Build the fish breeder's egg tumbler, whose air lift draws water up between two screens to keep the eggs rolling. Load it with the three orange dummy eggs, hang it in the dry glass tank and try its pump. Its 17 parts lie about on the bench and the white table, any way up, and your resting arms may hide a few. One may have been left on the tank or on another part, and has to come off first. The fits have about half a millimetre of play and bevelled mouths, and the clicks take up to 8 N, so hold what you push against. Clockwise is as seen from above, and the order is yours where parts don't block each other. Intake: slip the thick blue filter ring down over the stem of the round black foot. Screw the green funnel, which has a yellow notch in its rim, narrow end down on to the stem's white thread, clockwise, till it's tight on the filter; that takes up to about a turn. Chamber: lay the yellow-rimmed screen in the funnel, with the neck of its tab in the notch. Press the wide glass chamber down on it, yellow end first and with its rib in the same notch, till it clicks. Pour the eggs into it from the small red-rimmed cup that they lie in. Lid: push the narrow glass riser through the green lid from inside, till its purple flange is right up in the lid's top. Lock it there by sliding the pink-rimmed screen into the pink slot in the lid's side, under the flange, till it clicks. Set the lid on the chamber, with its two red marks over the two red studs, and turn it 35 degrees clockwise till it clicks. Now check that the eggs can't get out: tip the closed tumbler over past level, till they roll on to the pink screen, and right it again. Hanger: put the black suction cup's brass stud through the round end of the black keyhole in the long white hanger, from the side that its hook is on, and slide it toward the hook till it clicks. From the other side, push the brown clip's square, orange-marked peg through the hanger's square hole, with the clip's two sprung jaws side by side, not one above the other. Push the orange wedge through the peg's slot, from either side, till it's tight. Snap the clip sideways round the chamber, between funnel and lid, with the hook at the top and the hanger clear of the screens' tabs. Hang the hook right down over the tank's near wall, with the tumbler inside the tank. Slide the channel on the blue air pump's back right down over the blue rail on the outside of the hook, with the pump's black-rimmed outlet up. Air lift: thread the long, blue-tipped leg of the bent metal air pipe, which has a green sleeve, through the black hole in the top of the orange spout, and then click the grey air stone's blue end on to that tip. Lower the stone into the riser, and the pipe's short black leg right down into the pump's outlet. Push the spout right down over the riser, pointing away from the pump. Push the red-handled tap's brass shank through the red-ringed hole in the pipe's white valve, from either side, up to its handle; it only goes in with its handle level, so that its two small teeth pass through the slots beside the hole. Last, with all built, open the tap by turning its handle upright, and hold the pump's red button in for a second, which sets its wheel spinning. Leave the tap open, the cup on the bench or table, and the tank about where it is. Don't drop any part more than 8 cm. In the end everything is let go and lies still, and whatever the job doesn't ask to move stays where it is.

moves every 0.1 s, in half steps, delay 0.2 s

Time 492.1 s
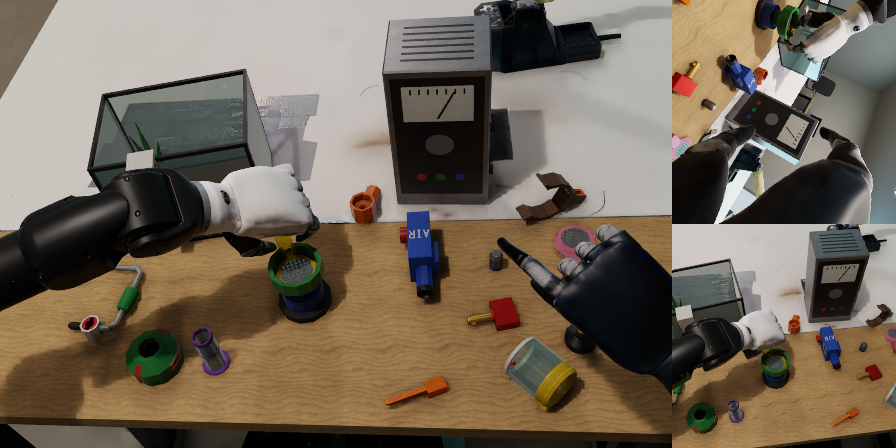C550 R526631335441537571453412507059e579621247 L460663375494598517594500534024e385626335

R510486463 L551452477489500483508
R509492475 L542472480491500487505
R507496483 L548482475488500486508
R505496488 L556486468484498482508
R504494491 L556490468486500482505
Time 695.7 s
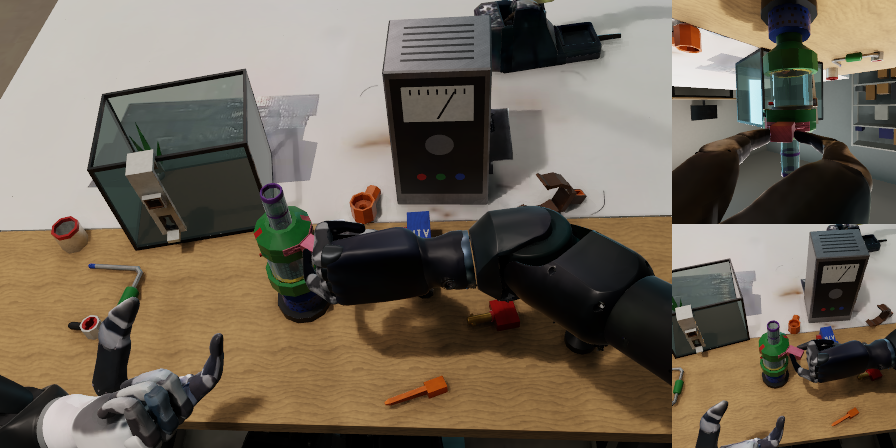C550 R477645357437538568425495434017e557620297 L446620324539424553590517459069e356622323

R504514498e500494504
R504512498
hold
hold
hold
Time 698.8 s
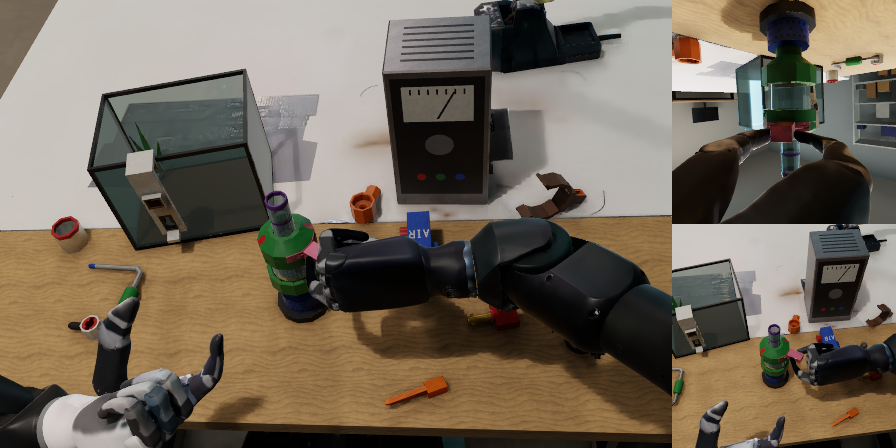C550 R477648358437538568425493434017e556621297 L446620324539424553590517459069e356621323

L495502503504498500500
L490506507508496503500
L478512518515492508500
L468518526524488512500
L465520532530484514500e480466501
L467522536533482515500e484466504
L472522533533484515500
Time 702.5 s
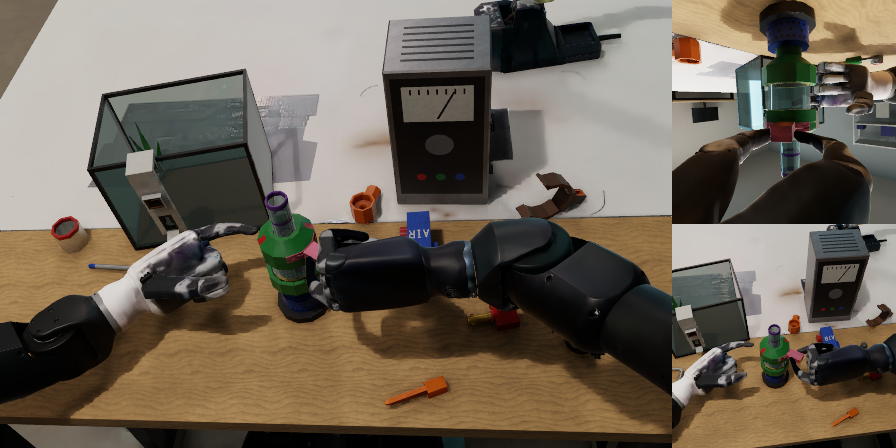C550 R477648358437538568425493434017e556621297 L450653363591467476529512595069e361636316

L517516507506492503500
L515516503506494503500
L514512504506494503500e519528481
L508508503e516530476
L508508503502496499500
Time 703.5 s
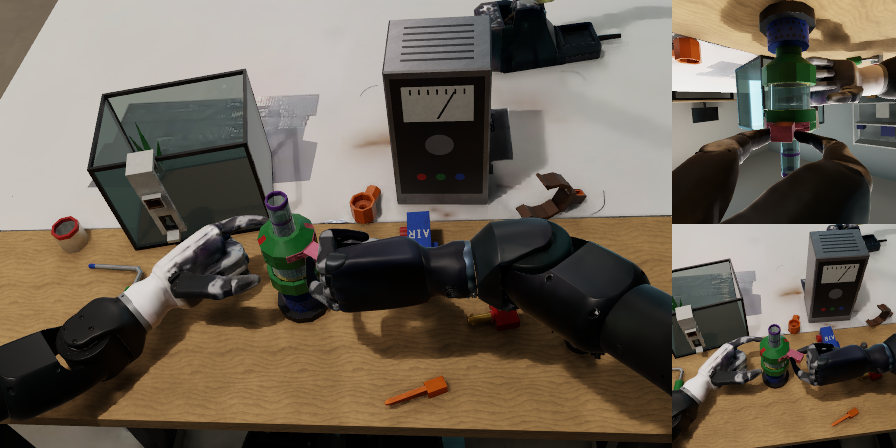C550 R477648358437538568425493434017e556621297 L456656366595476479522500598069e369646312

L500508496
L500508496
L499504498
hold
hold
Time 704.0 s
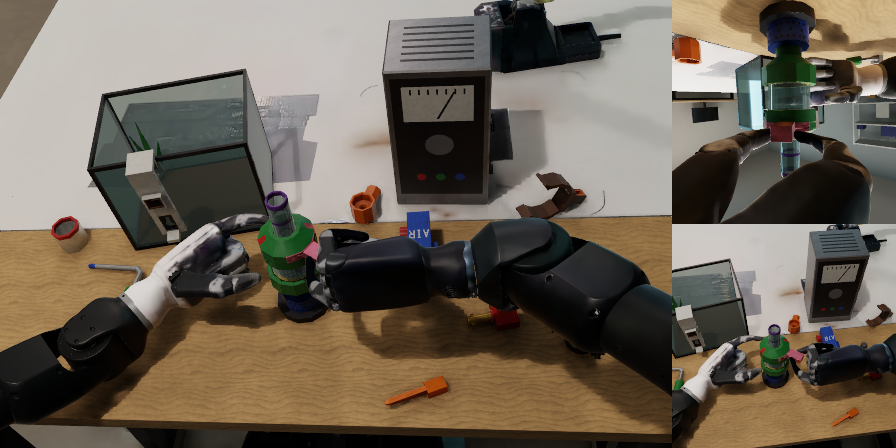C550 R477648358437538568425493434017e556622297 L456657366595475480521501598069e370648310

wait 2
R499502498
R500504500
R499506498
R499510498
R499510498
R499512498
R499512498
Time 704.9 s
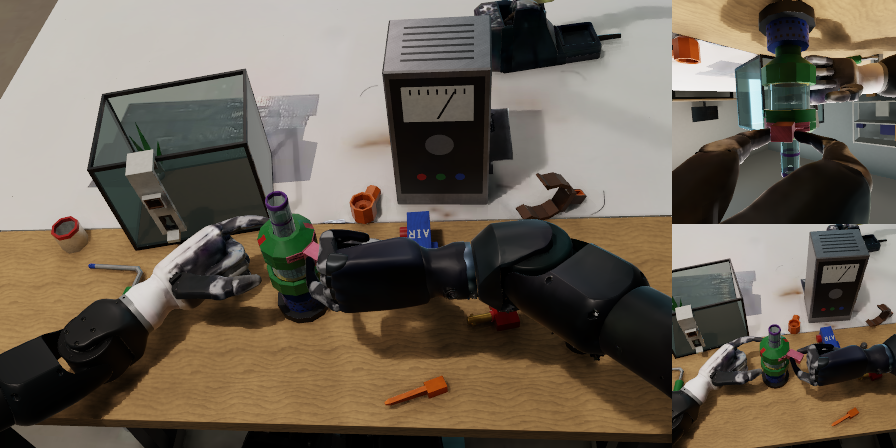C550 R477649358436537568426492434017e556622297 L456657366595475480521501598069e370648309

R501510497
R501510497
R501510497
R501510497
R501510497
R501510497
R499508498
R501508497
R501508497
R501508497
R499508498
R501508497
R501508497
R501508497
R499508498 L504500500
R499508498 L511502499
R501508497 L519504497
R501508497 L524504494e527524483
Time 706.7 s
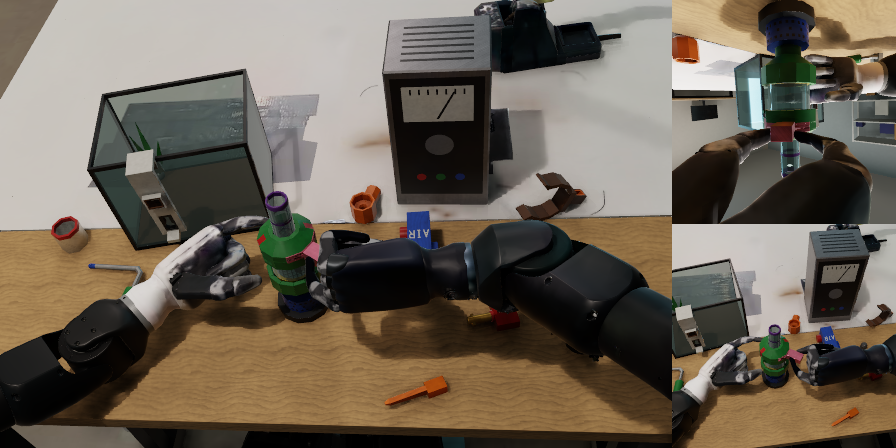C550 R477649358436536568426492434017e556622297 L456657365595475480521501598069e371649309

R501508497 L519502497e527526479
R499508498 L516500496
R501508497 L514504497
R501508497 L516502496
R501508497 L514502497501500502500e520516487
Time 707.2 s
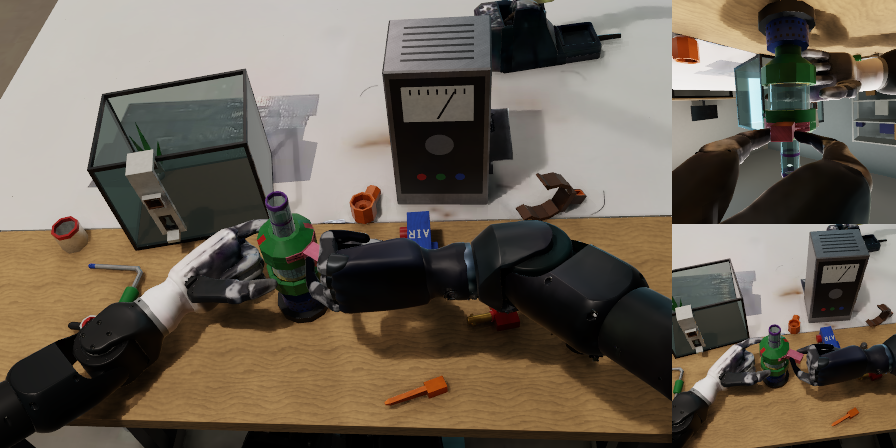C550 R477649358436536568426492434017e556622297 L461658364595475480521501598069e375652306

R501508497 L514502497e521518484
R499508498 L512500498
R499508498 L508500498
R501508497
R501508497 L500498500500500500460
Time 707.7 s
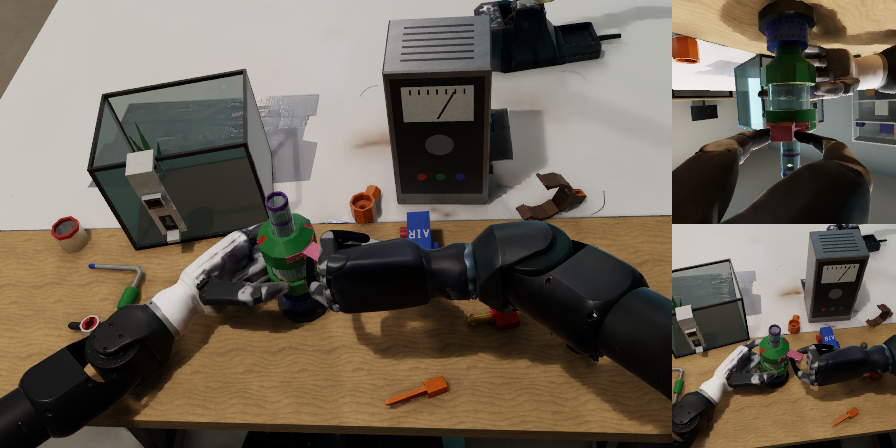C550 R477649358436536568426492434017e556622297 L464659364595476480521501598069e378655305

R499508498 L500498500500500500460
R502508499 L500498500500502500460
R502508499 L500500500500500500460
R502508499 L500498500502500499460
R500508500
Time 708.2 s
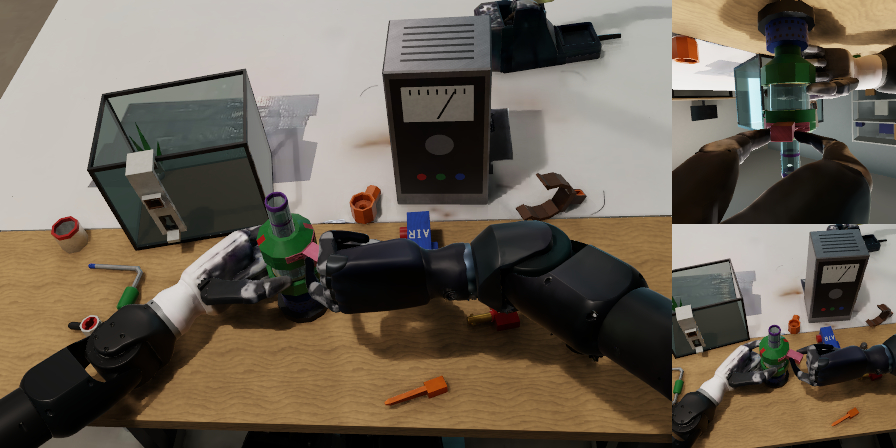C550 R477649357436536568426492433017e556622297 L464659364595476480521501598049e378655305

R502506499
R502508499
R502508499
R502508499
R502506499
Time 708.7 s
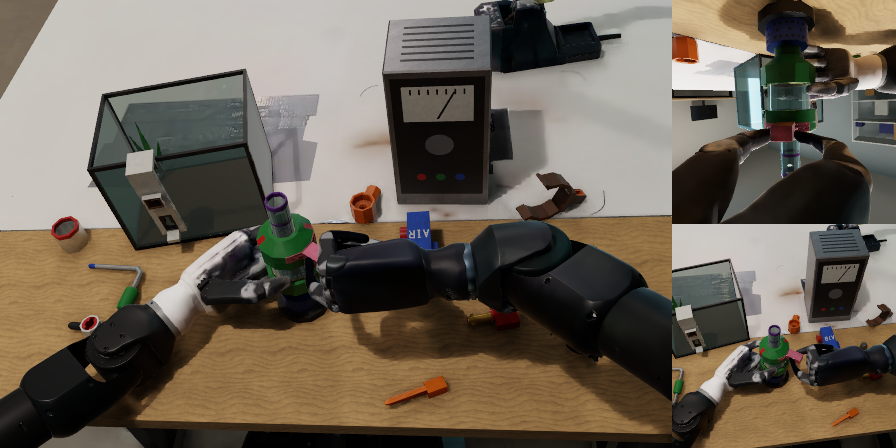C550 R477649357436536568426492433017e556622297 L464659364595476480521501598049e378655305

R502506499
R502506499
R502508499
R502506499
R502506499
R502508499
R502508499
R501506497496506497490
R500508496496510497490
R497508490499518498490
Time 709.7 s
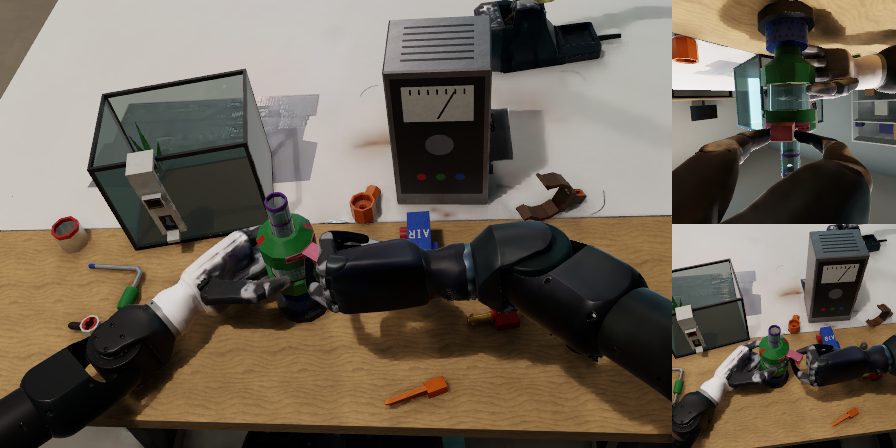C550 R477649357436536568425492434017e556623297 L463659364595476480521501598049e378655305

R496508488499526498490
R495508487497530499490
R494508485497530499490
R493506486496530500490
R491506487496530502490
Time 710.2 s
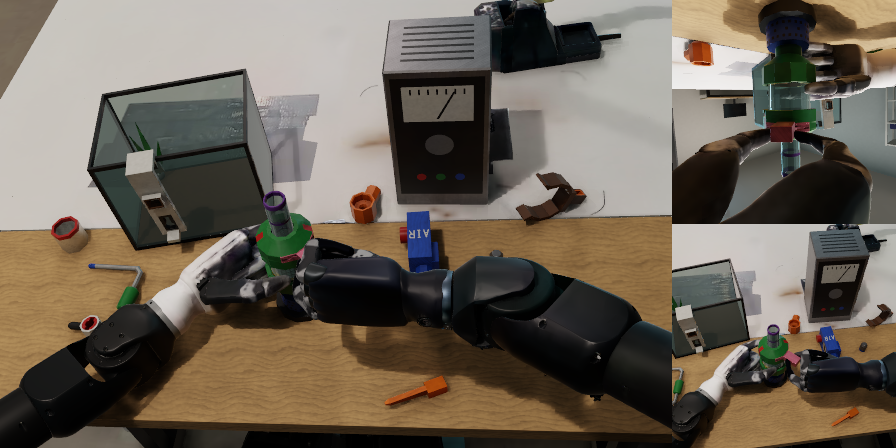C550 R474649356454536581412493453017e558626291 L463659364595476480521500598049e378655305

R488506486496530502490
R487506489496530502490
R487504489496528502490
R485504490496528502490
R485506490495528503490
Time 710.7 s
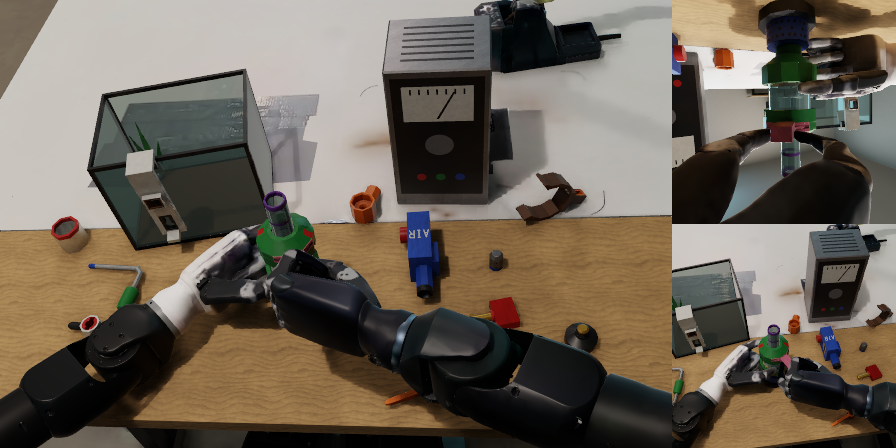C550 R471649354475536590403492476017e556632288 L463659364595476480521500598049e379655305

R484504490495528503490
R487504493497522504490
R490504494497514504490
R493506495495506503490
R494506497495502503490e497496508
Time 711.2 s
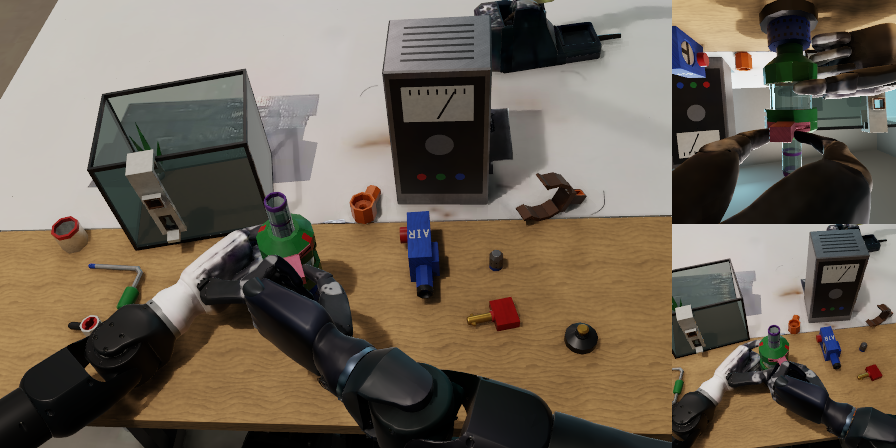C550 R469649353496535594400492499017e549640287 L463659364595476480521500598049e378655305

R496504497e502494508
R496504497
R496504497495498503490
R496504497495498503490
R497504499
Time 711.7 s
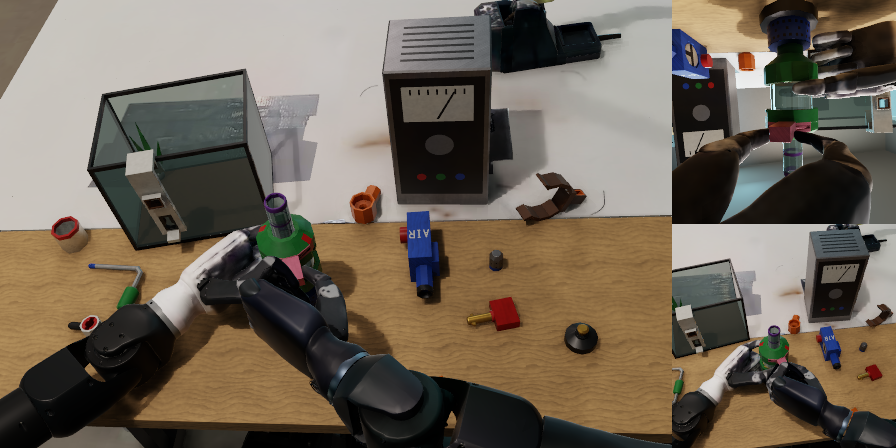C550 R468649353499536593400492502017e547641287 L463659364595476479521500598049e378655305

R497504499
R497504499
R497504499
R497504499
R497504499
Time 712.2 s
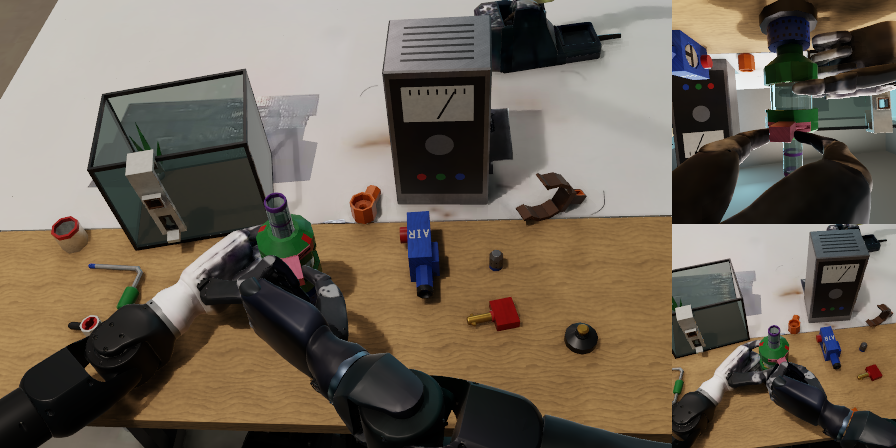C550 R468649353498536593400491502017e547641287 L463659364595476479521500598049e378655305

R497504499
R500502500
R500500500498500501490
R500500500498500501515
R500500500498500501515
R500500500498500501511
R498490501
R497484504
R498486505
R499488503
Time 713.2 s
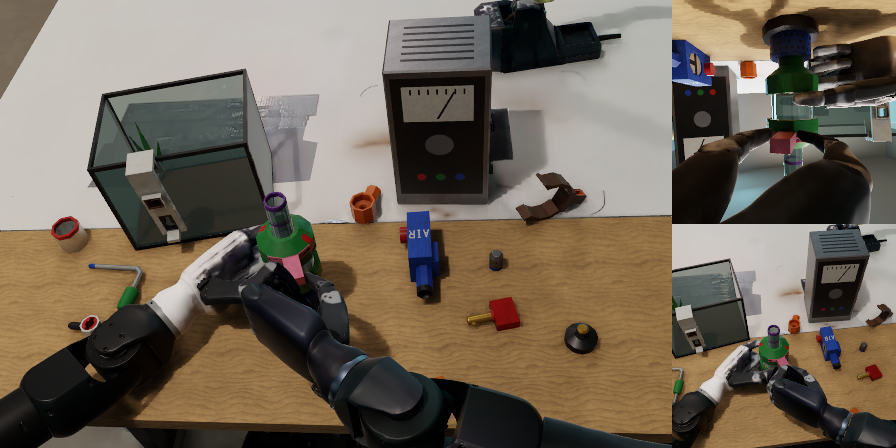C550 R468651352499538592400493502022e547641287 L463659364595476480521500598049e379655305

R499490503
R499494503
hold
hold
hold
R500494496
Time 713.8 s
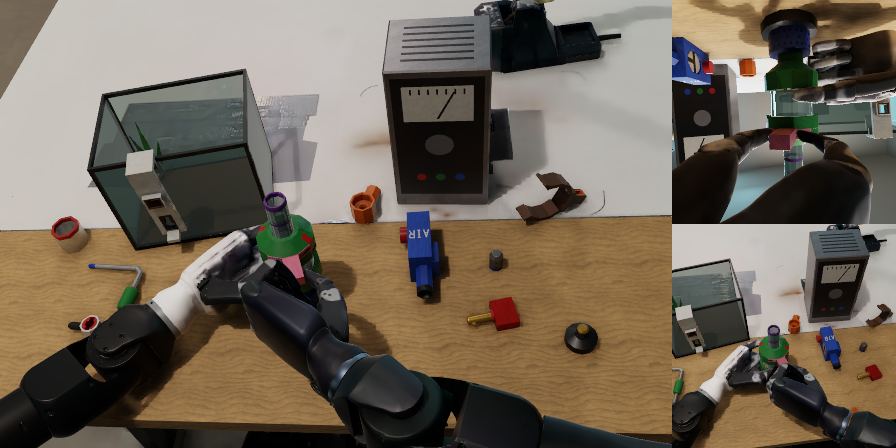C550 R468650352499538593400492502022e548640287 L463659364595476480521500598049e379655305

R501490488
R504478478
R507470469
R528460472499496498500e541456510
R548452479498498496500e561434513
R580440498501500493500
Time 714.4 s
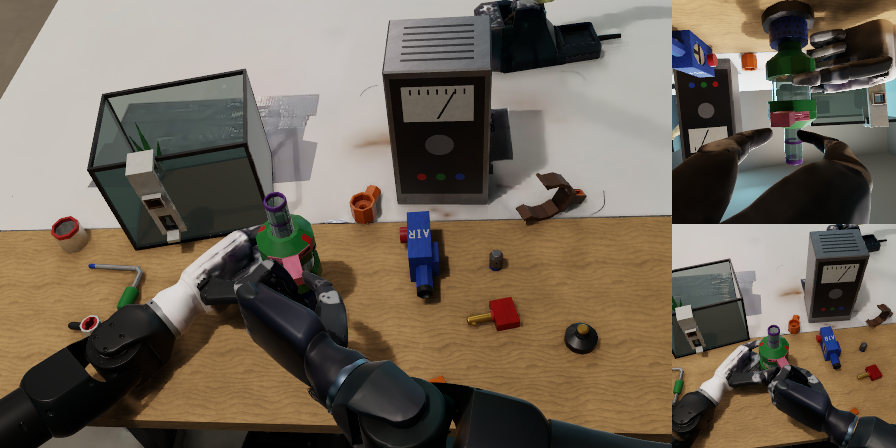C550 R469644347497539592401490501022e552636286 L463659364595476480521500598049e379655305

R594434507499500494500
R609434513502502495500
R611432514504502495500
R615436512504504495500e580398446
R615434512504506495500e572400439
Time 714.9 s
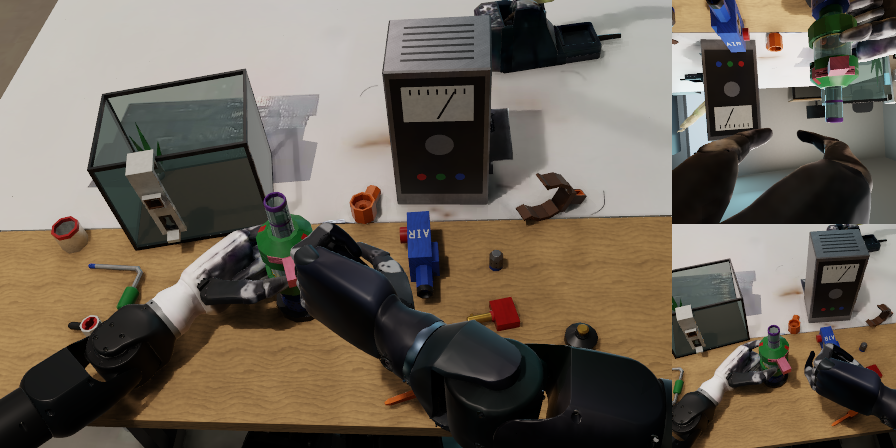C550 R489630347496542591400491500022e568618283 L463659364595476480521500598049e379655305

R608438511506506495500
R600442510507506496500
R578462506505506497500
R556474504505506497500
R528492501
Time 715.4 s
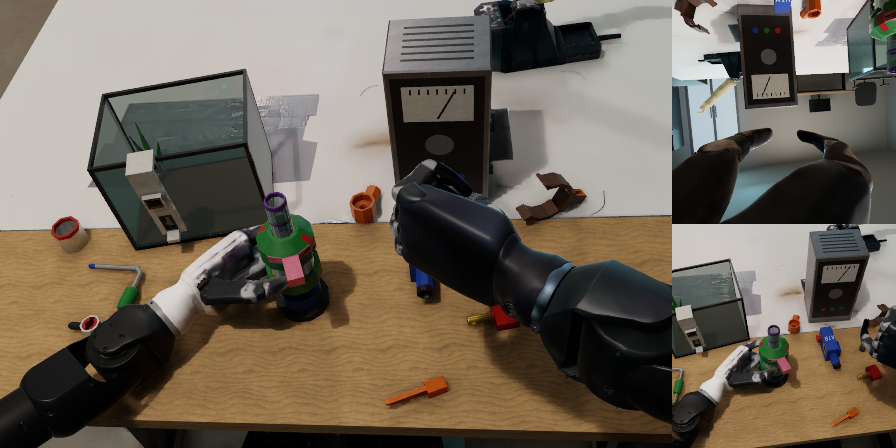C550 R510616348498538593400491501022e581601272 L463659364595476480521500598049e379655305

R513500500
R504502500
R504504498
R502504499
R502504499
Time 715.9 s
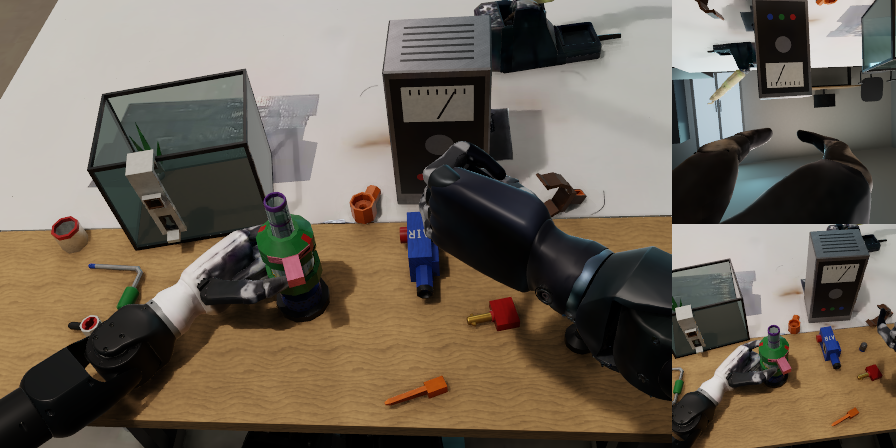C550 R513615349499537593400492502022e583598268 L463659364595476480521500598049e378655305

hold
L500492500
L500484500
L502464499503502501490
L500450500
L497442504516502505490e485488510
L498440505525504509490e487484518
L497448508532504513490
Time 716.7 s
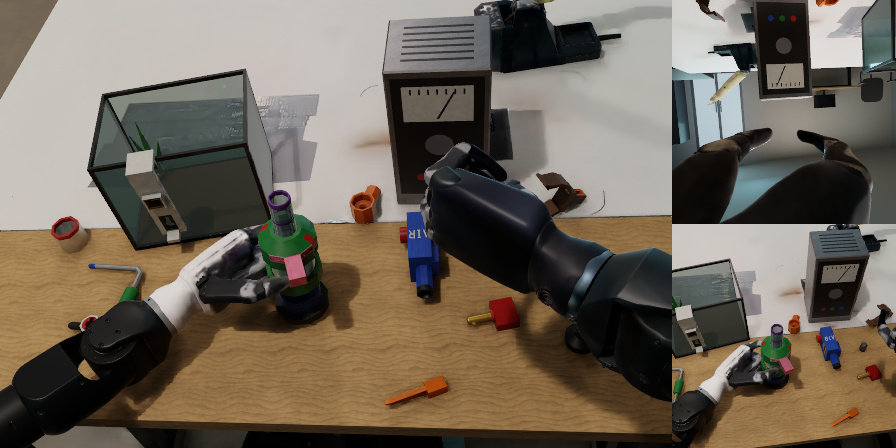C550 R513615349499537593400492502022e583598268 L464656363596480479522502597049e376653306

L499456507536506517490
L499460507539508518490
L499458507538508516490
L501456506538508516490
L502456504539508518490
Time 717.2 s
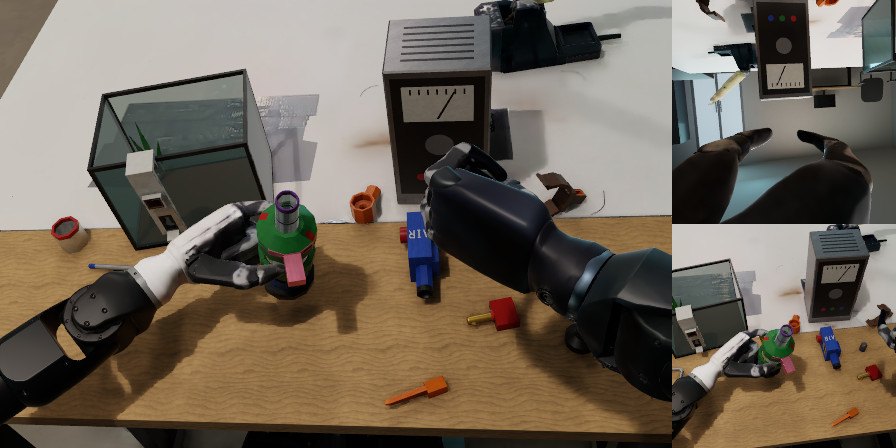C550 R513615349499537593400492502022e583598268 L463650364596505471529480593049e372648311

L502456504538508516490
L501458506538506516490
L499458507536506517490
L501458506536506517490
L501458506539506518490
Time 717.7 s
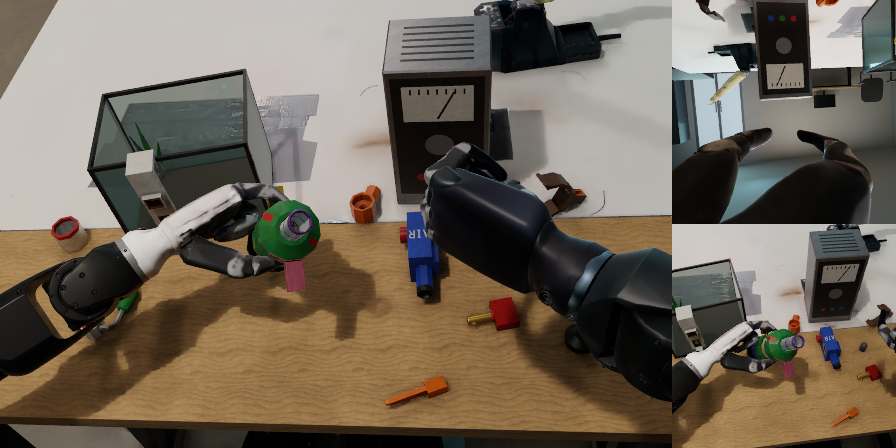C550 R513615349499537593400492502023e583598268 L463647363590531470541461582049e369641317

L501458506539506518490
L501458506536508517490
L501458506536508517490
L501460506539506518490e497472520
L503462505539506518490e499472519
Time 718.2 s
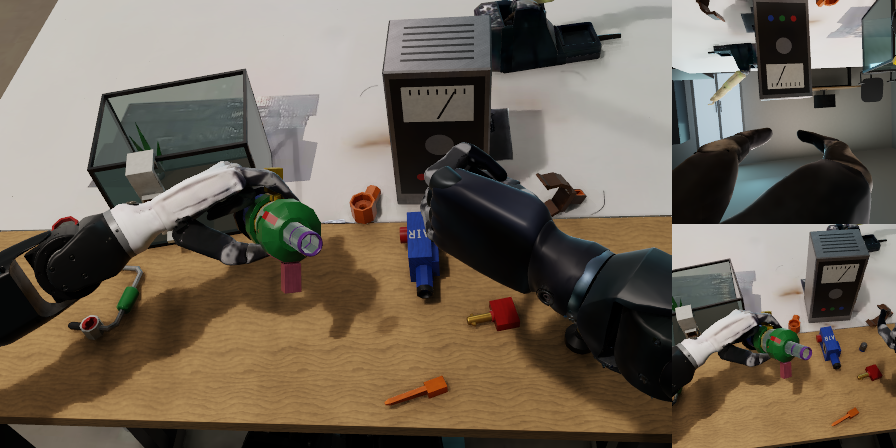C550 R513615349499537593400492502023e583598268 L463642364580555477555448565049e366634322

L503466505536506517490
L503470505536508517490
L503474505536508517490
L503476505536506517490
L502476504536506517490
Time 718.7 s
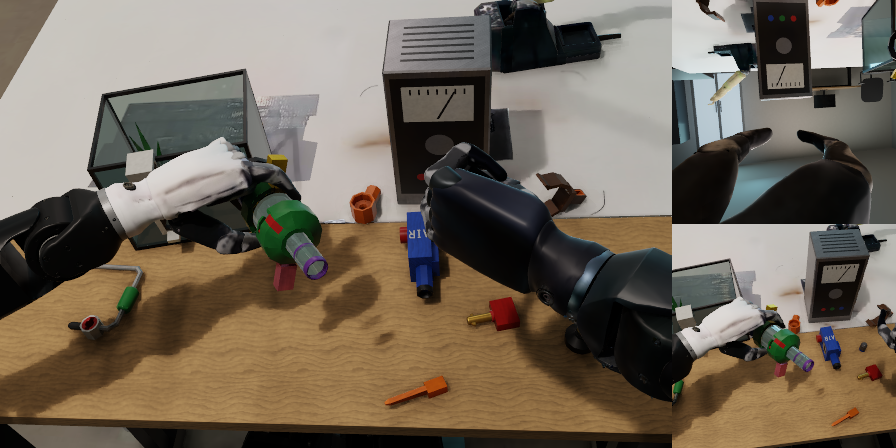C550 R513615349499537593400492502023e583598268 L463640365567574492569443545049e366627326

L502476504537506519490
L503476505537506519490
L503476505536508517490
L503476505536508517490
L503478505537506519490
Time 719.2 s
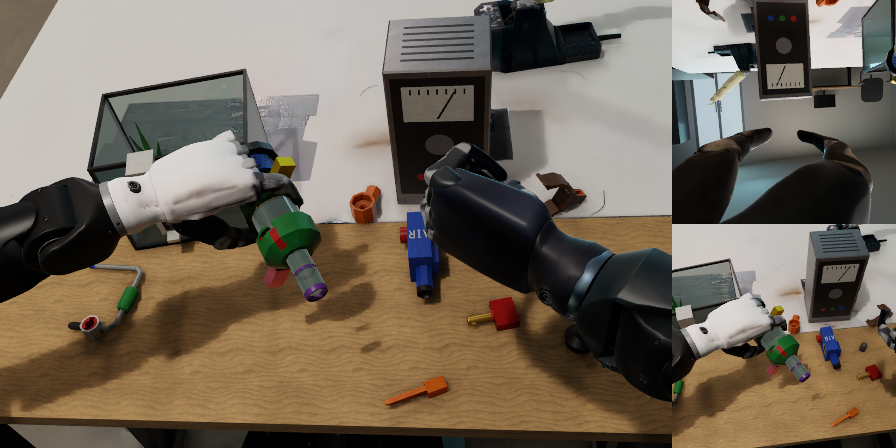C550 R513615349499537593400492502023e583598268 L462640365551585512581447524049e365622329

L504478503536508517490
L504476503536508517490
L503476505535506515490
L505476504533506515490e507486510
L505478504523504510490
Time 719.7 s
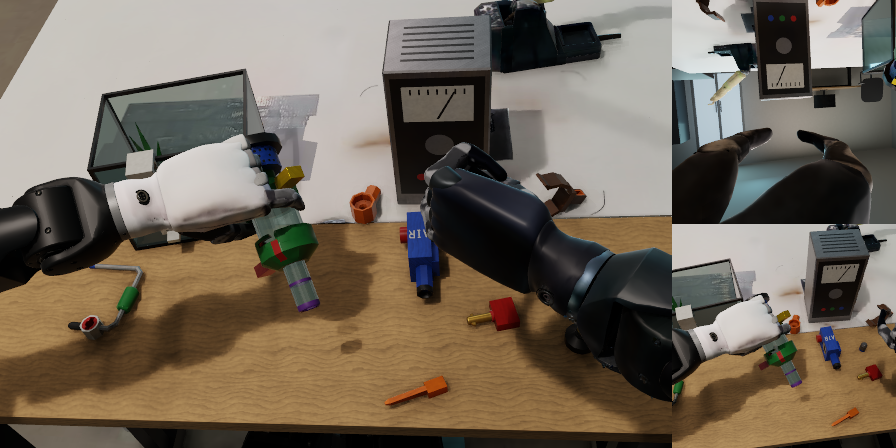C550 R513615349499537593400492502023e583598268 L462640365536587534591460505049e366617332

L506480503515504503490
L508478503511502499490
L507480501507502496490
L506480503504500495490
L505482504
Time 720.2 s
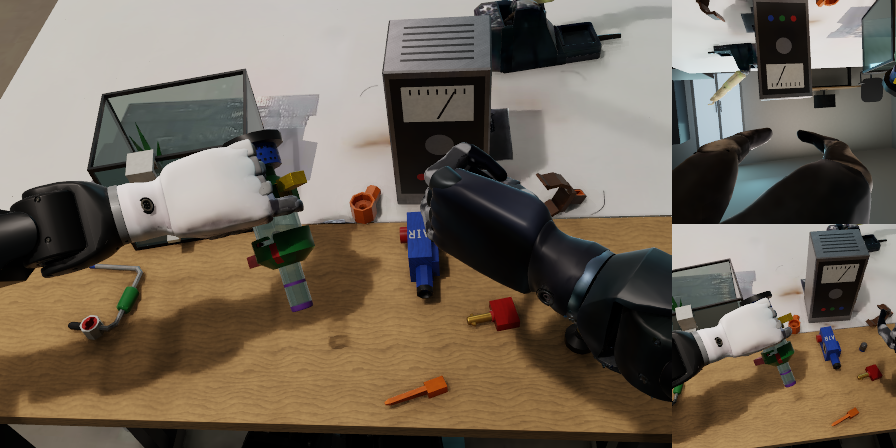C550 R513615349499537593400492502023e583598268 L461639366531585542594466500049e366616333

L505482504
L506484503
L504488503
L503492501
hold
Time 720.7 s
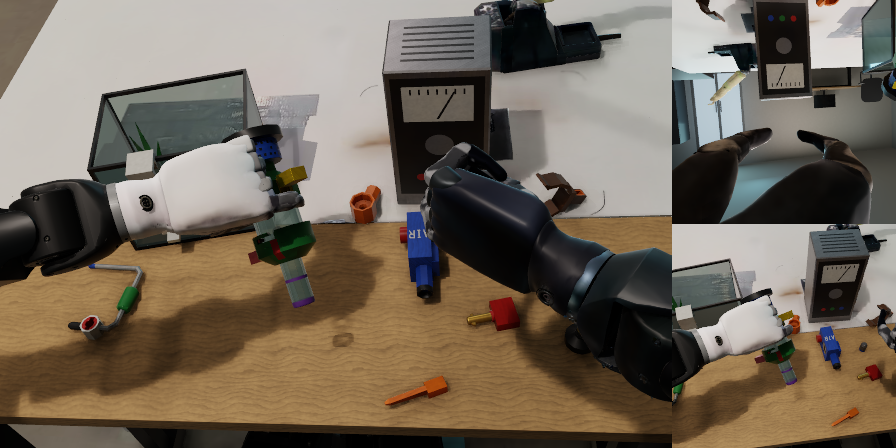C550 R513615349499537593400492502023e583598268 L462638366532584544594465499049e366615333

hold
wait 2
L500500500496500497490
L500500500493500495490
L498502501481498490490
L496506502472496485490
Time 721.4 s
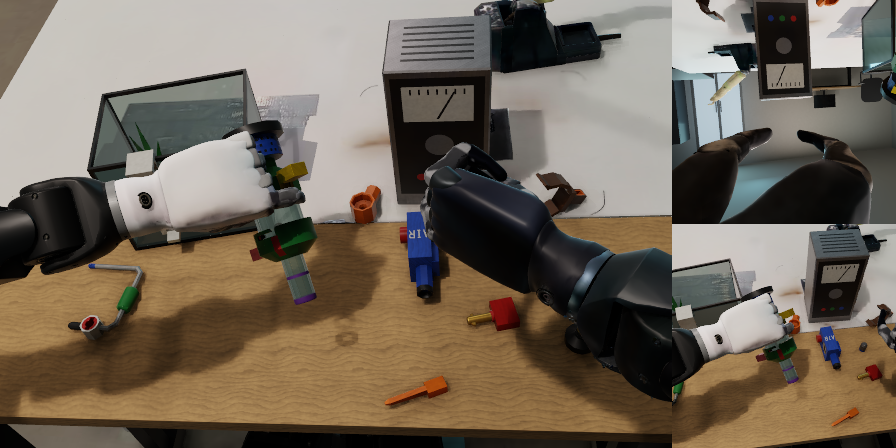C550 R513615349499537593400492502023e583598268 L462636366534583543593463499049e366615333

L494508501467494481490
L496510500466494479490
L496512500466494479490
L496510497465494480490
L498510496464494478490
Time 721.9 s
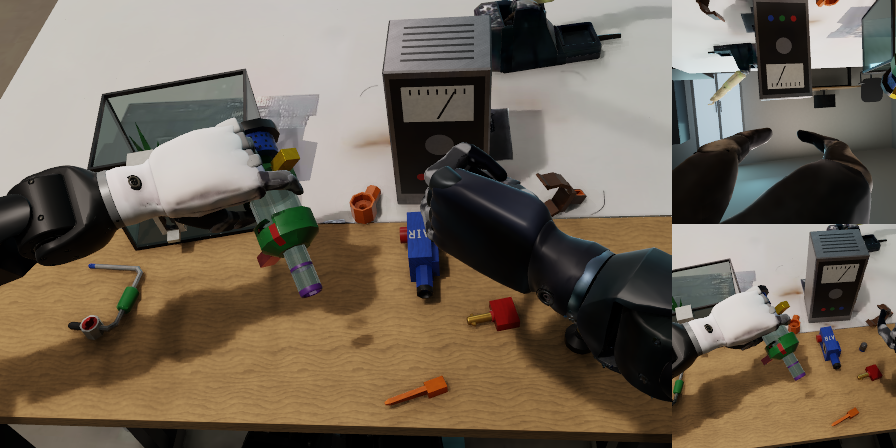C550 R513615349499537593400492502023e583598268 L462636367547585523585449515049e365619331

L498508496466494477490
L498510496464494478490
L498510496464496478490
L500508496466496477490
L500508496466494477490
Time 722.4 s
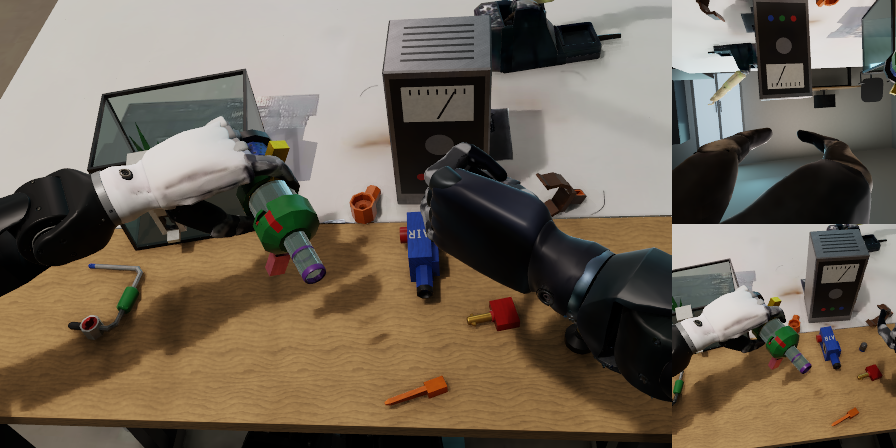C550 R513615349499537593400492502023e583598268 L462636366562578501573442536049e365624328

L500510496466496477490
L500512496466496477490
L499516494464496478490
L500518491463496477490
L501522493465496476490e512546471
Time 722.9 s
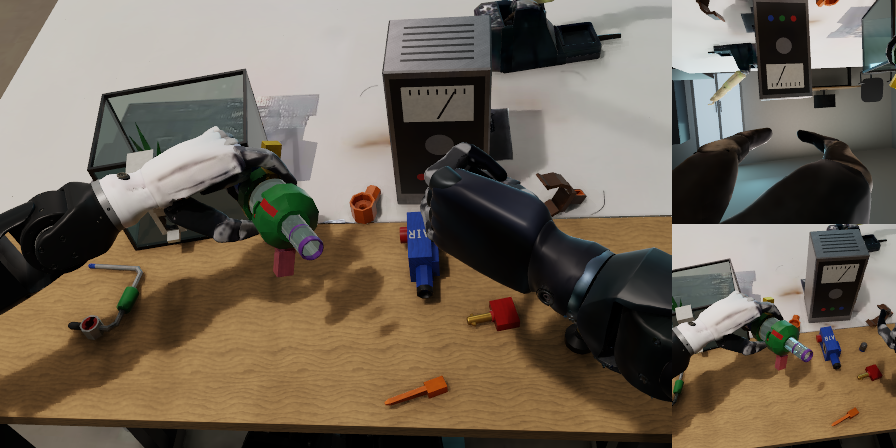C550 R513615349499537593400492502023e583598268 L463637366576563485559443557049e366631324

L501522493465496476490e513546468
L499524489465496476490
L498526488466496477490
L492526489466494477490
L485526492466492475490
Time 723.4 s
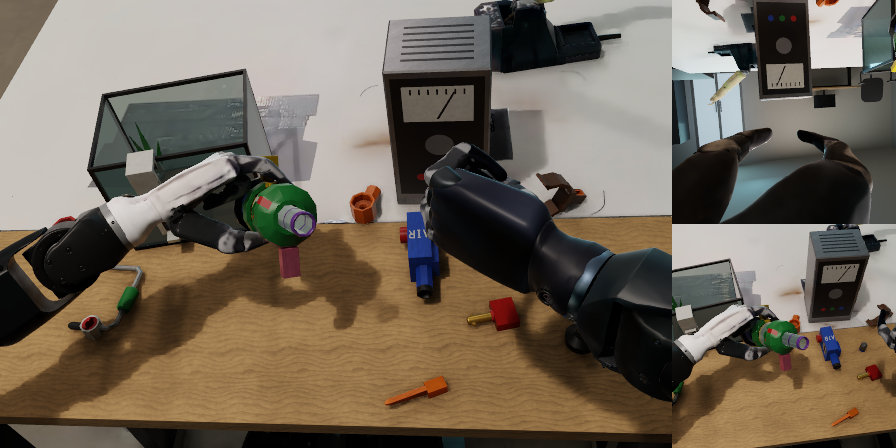C550 R513615349499537593400492502023e583598268 L462641366587541474545452575049e368639318

L478528493469490476490
L475528491469490476490
L474526489469492476490
L475526491469490476490
L475528491469490476490
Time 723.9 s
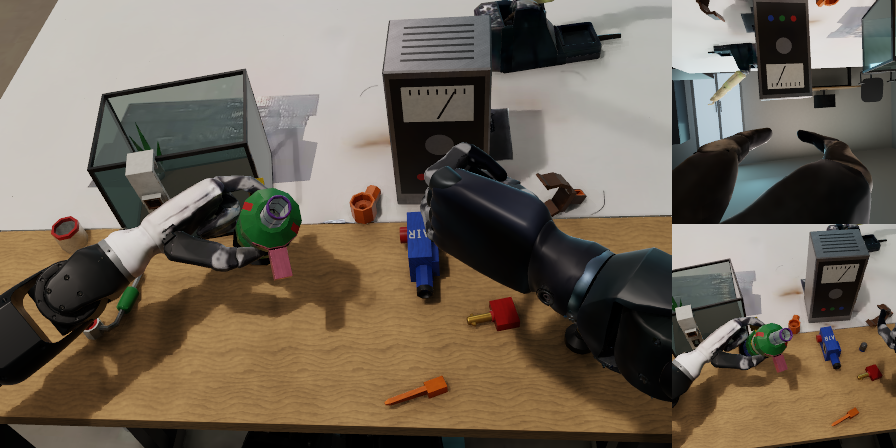C550 R513615349499537593400492502023e583598268 L458646366595519475531465588049e369646311

L475528491469490476490
L475526491472492476490
L479520491474492477490
L485516490480494483490e506524465
L488512490484496486490
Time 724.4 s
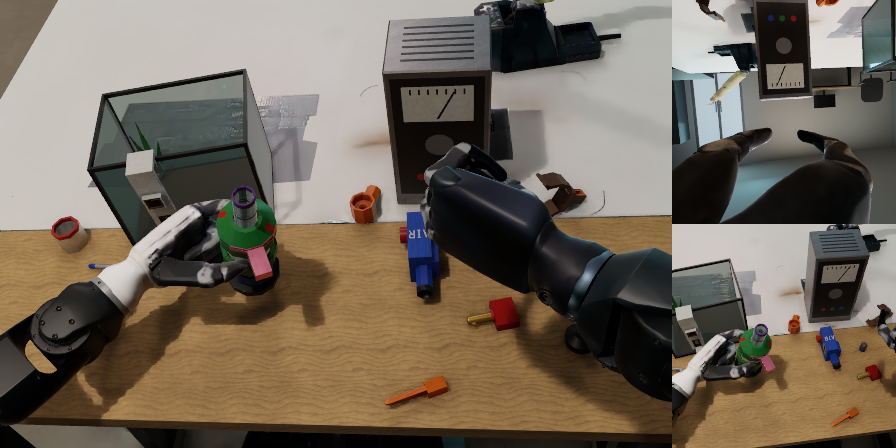C550 R513615349499537593400492502023e583598268 L452652366599494484515486598049e369652302

L490508489485498485490
L492508489485498485490
L492510489486498487490
L493508488489498488490
L494508489490498489490
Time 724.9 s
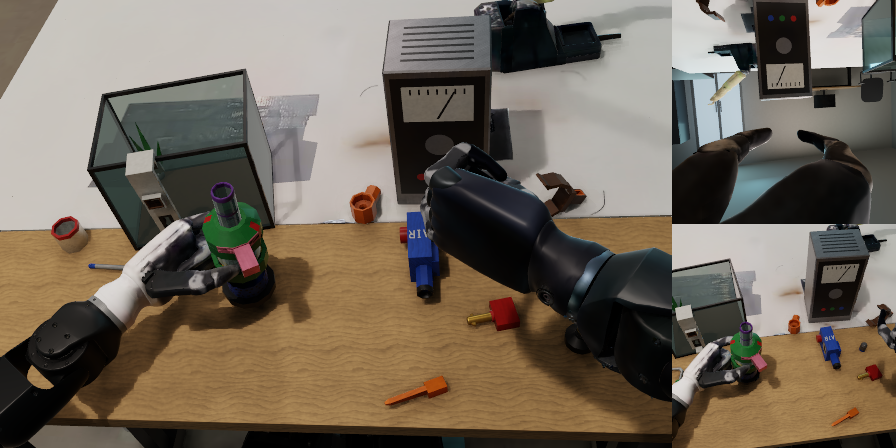C550 R513615349499537593400492502023e583598268 L449654366598484491509496600049e369655297

L497504490494500492490
L500500491497502495490
L501496493
L503496492
L501496493
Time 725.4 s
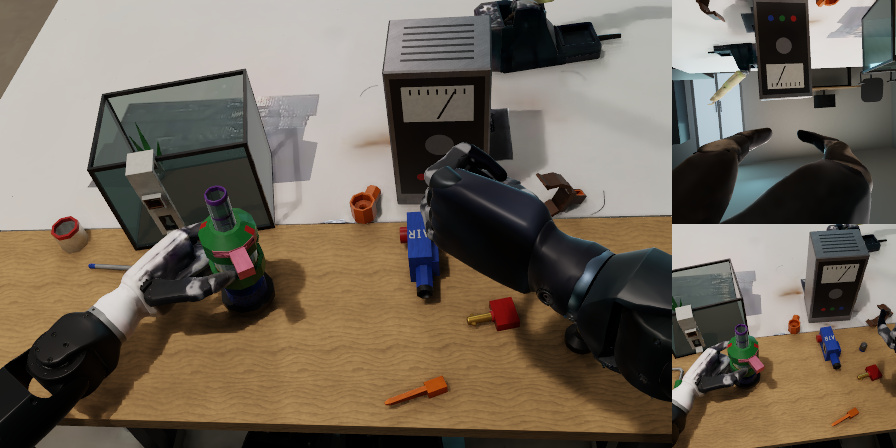C550 R513615349499537593400492502023e583598268 L448656365598481493507500600049e370656295

L503496492
L502498495
L502500495
L503500496
hold
hold
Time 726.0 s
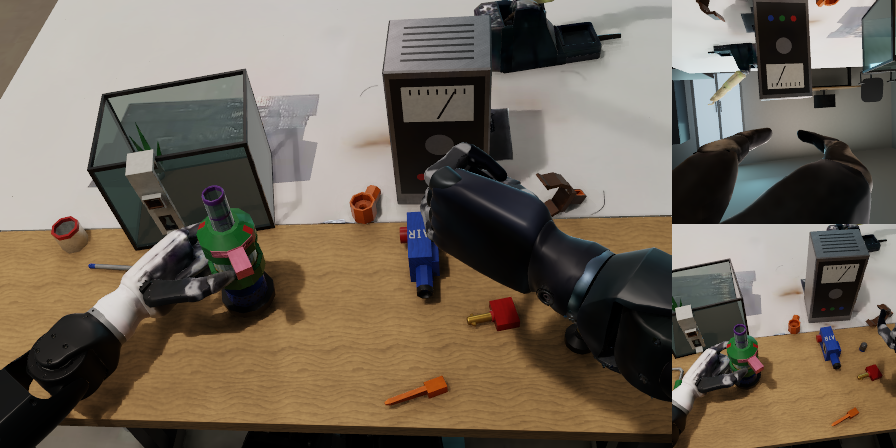C550 R513615349499537593400492502023e583598268 L448655365598479493508501600049e370656295

hold
hold
hold
hold
hold
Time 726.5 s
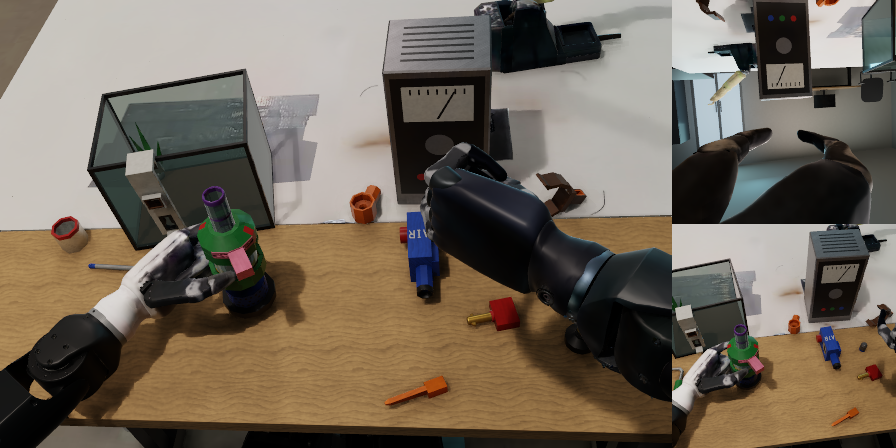C550 R513615349499537593400492502023e583598268 L448655365597479492508500600049e370656295

hold
hold
hold
hold
hold
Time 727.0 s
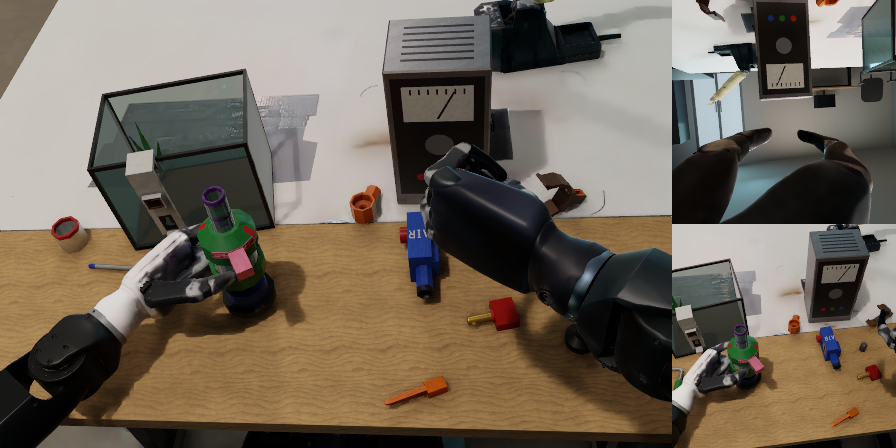C550 R513615349499537593400492502023e583598268 L448655365597479492508501600049e370656295

hold
hold
hold
hold
hold
